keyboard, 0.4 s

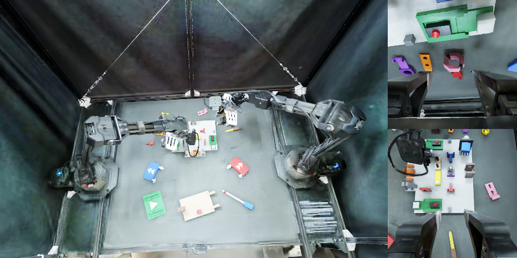R 95 908 485, -50 87 -1, -4 -1 100, 34. L -168 993 423, -49 87 7, -13 0 -99, 55. Camera 1036, -2 90 43, 100 2 0

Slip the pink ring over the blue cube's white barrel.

L> f9 s1 z2
